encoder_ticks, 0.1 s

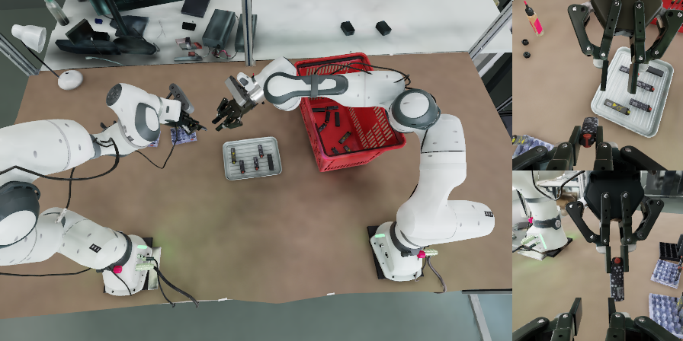R joints -3 67 69 -88 0 144 -79, 437 149 245, -36 80 -49, 91 41 0, 33. L joints -29 -13 -6 -148 -47 157 67, 434 226 250, 23 -48 -85, -87 -49 4, 20. Camera -175 15 1166, 41 -1 -91, -5 -100 -1
2016,2812,2835,1047,2043,3687,1145,33,1719,1904,1985,359,1514,3836,2808,20

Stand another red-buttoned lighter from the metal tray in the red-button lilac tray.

1989,2741,2786,979,1935,3684,1081,33,1813,1892,2011,338,1609,3784,2690,0
